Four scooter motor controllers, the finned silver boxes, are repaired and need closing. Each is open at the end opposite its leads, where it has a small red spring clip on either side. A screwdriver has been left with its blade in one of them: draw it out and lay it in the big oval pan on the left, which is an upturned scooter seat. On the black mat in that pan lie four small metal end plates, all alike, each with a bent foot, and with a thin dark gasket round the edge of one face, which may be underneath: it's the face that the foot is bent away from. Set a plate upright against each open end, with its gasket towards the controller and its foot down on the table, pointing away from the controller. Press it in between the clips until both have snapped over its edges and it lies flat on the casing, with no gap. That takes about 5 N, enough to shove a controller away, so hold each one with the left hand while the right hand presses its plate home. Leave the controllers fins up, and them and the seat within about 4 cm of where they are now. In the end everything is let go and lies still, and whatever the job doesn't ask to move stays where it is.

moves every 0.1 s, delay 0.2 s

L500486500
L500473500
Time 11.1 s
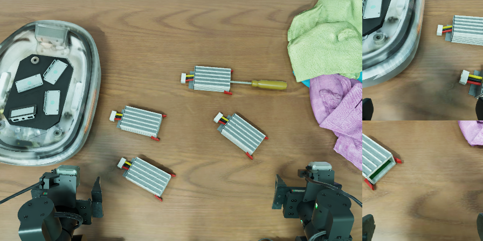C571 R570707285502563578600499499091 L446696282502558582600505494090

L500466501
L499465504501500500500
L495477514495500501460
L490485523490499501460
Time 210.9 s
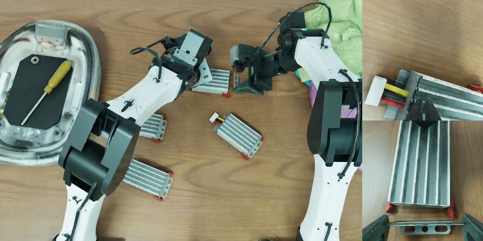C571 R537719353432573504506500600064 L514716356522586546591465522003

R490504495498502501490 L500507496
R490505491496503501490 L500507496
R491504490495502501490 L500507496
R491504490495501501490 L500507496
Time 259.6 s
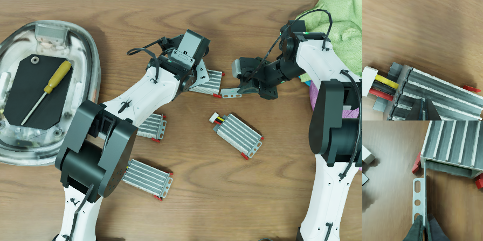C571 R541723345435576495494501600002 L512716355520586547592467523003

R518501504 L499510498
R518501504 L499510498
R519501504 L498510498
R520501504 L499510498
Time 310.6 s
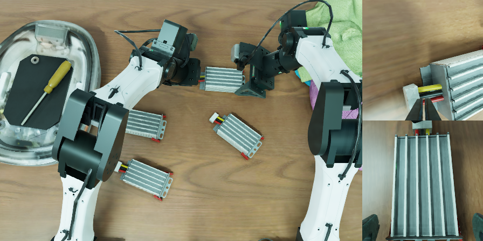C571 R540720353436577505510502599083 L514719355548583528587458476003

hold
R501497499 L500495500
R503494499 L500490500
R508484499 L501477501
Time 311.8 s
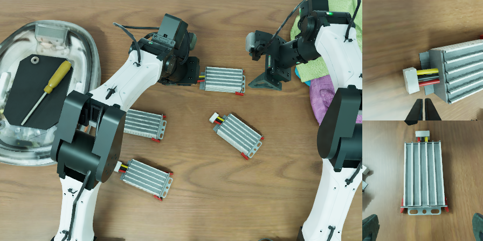C571 R546706353436577505510501599083 L512715352545587522589459479003

R502498501 L506465510508500497500
R501499501 L505468510508500497500
R501499501 L504479506505500498500
L502493502
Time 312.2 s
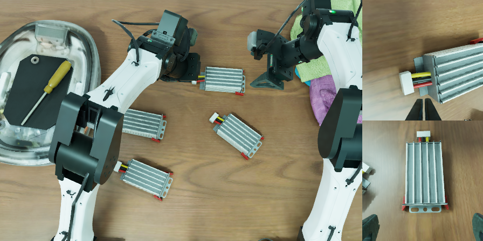C571 R547705353436577505510501600083 L513710353546585525588459477003

L501503500
L500505499
L501505499
L501505499
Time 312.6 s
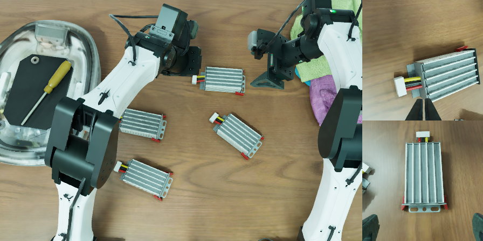C571 R547704353436577505510501600083 L514705355548583529587458476003

L500505499
L500504499
L500504499
L500504499
L499504499
L499504500
L499504500
L500504499
L500504499
L500504499499500500540
L499504500499500500540
L499504499499500500540
L500503499499500500540
L500503499499500500530
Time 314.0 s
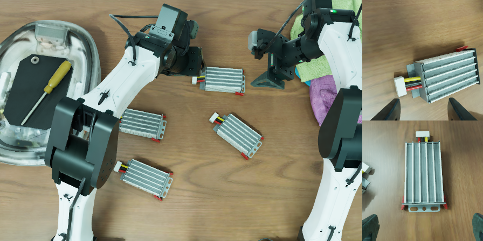C571 R547704353436577505510501600083 L514705355548583529587458476047

L500503499500500500511
L500502499
hold
hold
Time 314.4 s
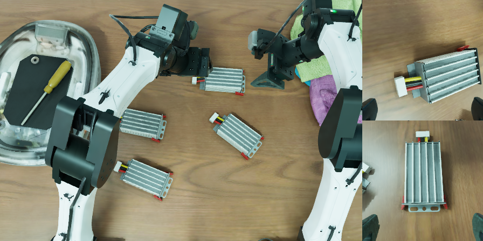C571 R547704353436577505510501600083 L514706355548583528587458476083

L500502499
hold
hold
hold
hold
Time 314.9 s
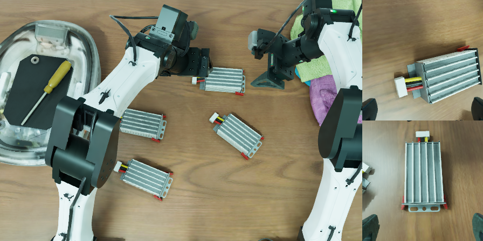C571 R547704353436577505510501600083 L513706355548583528587458476083

hold
hold
hold
hold
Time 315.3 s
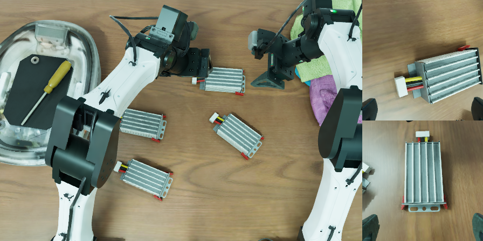C571 R547704353436577505510501600083 L513706355548583528587458476083

hold
hold
hold
hold
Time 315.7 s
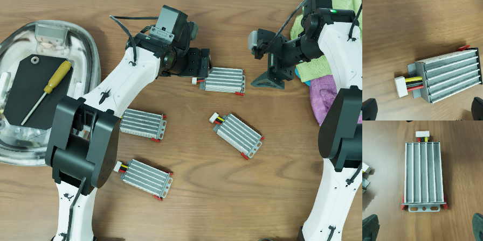C571 R547704353436577505510501600083 L513706355548583528587458476083

hold
hold
hold
hold
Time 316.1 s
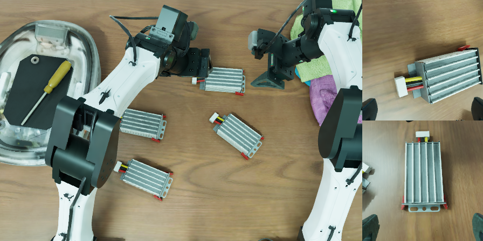C571 R547704353436577505510501600083 L513706355548583528587458476083

done
